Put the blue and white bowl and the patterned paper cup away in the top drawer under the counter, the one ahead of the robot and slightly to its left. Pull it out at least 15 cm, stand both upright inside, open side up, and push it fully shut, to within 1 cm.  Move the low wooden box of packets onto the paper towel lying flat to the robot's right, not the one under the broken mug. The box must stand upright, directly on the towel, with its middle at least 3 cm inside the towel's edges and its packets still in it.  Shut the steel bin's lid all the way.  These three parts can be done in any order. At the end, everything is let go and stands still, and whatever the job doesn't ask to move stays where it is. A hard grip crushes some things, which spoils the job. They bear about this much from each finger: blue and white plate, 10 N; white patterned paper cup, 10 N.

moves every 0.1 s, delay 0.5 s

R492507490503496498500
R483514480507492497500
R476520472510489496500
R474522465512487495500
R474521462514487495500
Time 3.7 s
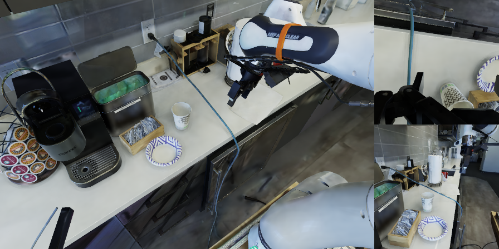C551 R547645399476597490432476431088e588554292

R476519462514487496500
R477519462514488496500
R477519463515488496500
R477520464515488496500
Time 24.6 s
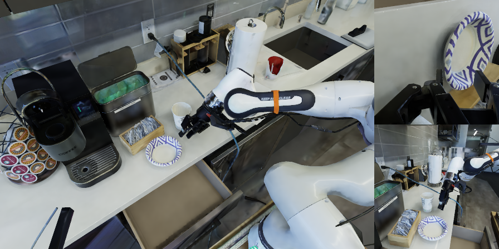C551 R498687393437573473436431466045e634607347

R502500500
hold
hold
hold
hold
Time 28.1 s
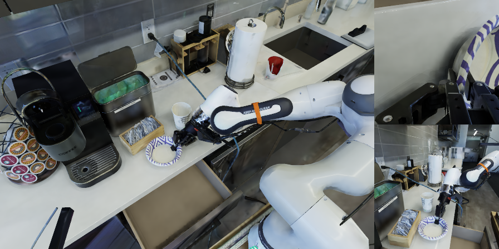C551 R487703387437572470435431468014e624611359

R503503500
R503503500
R503503500
R503503500
R503503500
R503503500
R501500499500500500500
R499497498499500501500
R496493497498500502500
R494490495498500504500
R493482495497500506500
R493473495496500508500
R494462495495500509500
R497454495495500509500
R500461494495500508500
R502471492495499506500
R502480490495499505500e513507490
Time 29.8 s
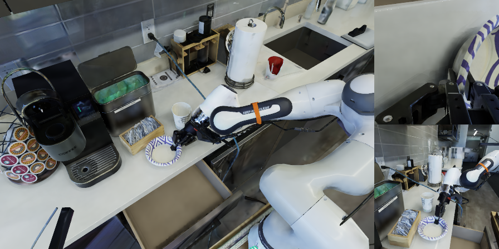C551 R486702387437572471436431468014e624610359

R500484489495499505500
R500485490496498505500
R500485491496498505500
R501487493497498504500
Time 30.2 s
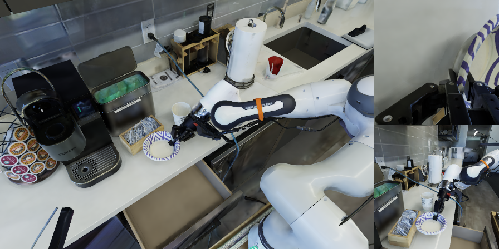C551 R485695388434570471438428469014e625610357

R501491496499499504500
R501495497
R500499498
hold
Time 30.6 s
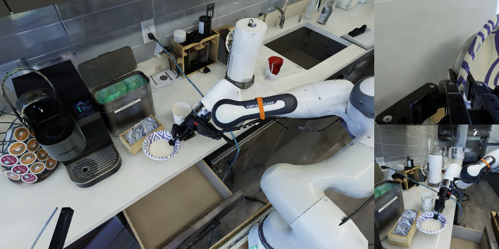C551 R485693387433568469439427471014e627610356

hold
hold
R500502501
R500502501
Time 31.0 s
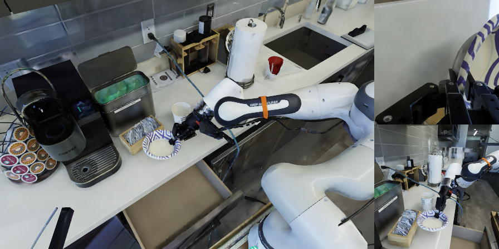C551 R486690386431565468441424471014e629612355

R500502501
R500502501
R500502501
R500502501
R500502501
R500502501
R500502502
R500502502
R501502502
R501502502
R501501502
R500501502
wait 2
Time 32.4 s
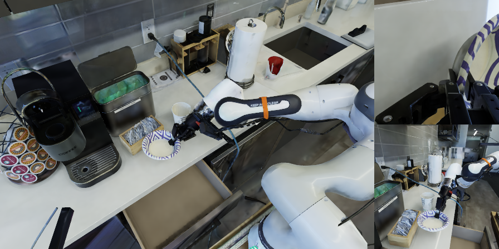C551 R485690385431565468442424471014e629612355

hold
hold
hold
hold
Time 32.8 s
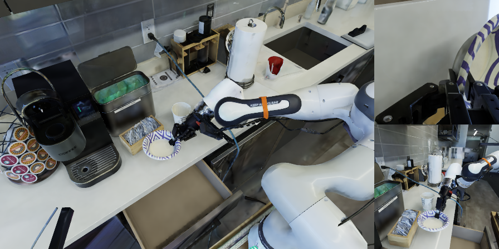C551 R486690385432566468441425471014e629612355

R499499487499499499500
R499497474500498499500
R499497459500496499500
R499496450500496498500
R501495457501497498500
R503495457502496498500
R505495456503496498500
R506495459503496498500
R505495456503496498500
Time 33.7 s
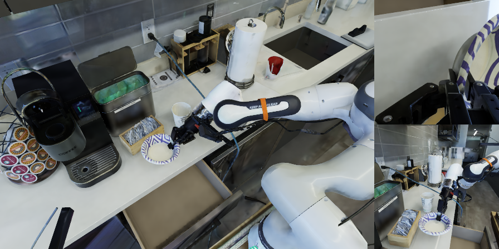C551 R484691377433565465442424469014e628610355

R505495454503496499500e502480487
R504495458504496499500e501481488
R505495456504496499500
R505495454504495498500
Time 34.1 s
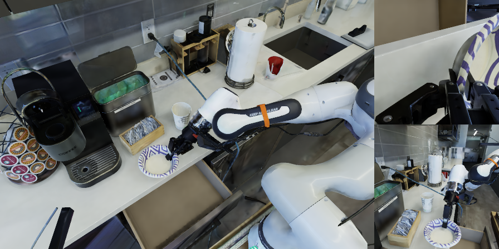C551 R483691366436566461443425467014e628608354

R504495458504496498500
R504496457504496498500
R503498456504495499500
R502498459504496499500
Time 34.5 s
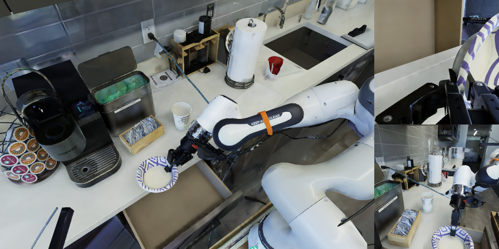C551 R483691354439567458444426463014e627604353

R501511465504497498500
R501523472505498498500
R501526480505498498500
R501533486505499497500
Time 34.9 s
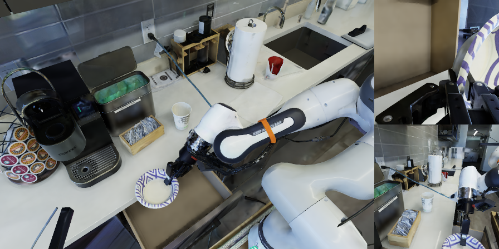C551 R484691339443569455444428459014e624599352

R501538492505500497500
R501535495504500498500e460493521
R501538496504500498500e454496523
R500539497504500498500
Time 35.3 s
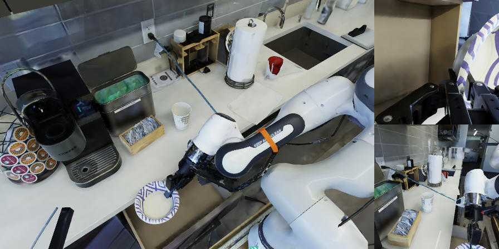C551 R485695331445571455444429456014e620595354

R499534496503500498500
R499533494503500497500
R499532493503500497500
R500533492503500497500
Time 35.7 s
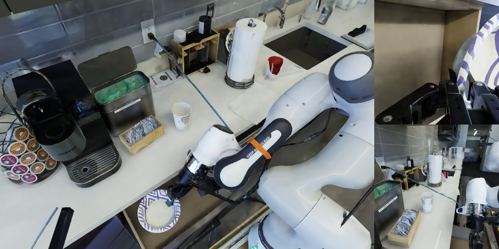C551 R486708328448574458442433454014e605591361

R501534491503499496500
R501533490502499497500
R501533490501499497500
R501532489
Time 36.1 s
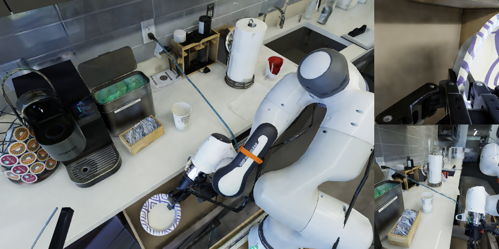C551 R486719329449577461439436453014e590591367

R501532488
R500525486496499499500
R500524483495499500500
R501523482495499501500e491530514
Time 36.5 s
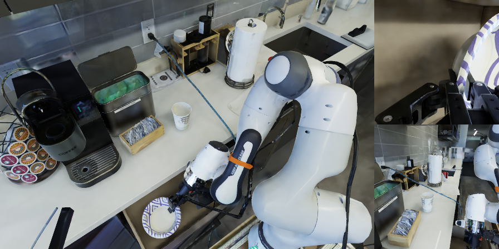C551 R486728330451579465438439450014e575592369

R501523481495499501500
R501520479495499501500
R500519479495498501500
R501518480495498500500
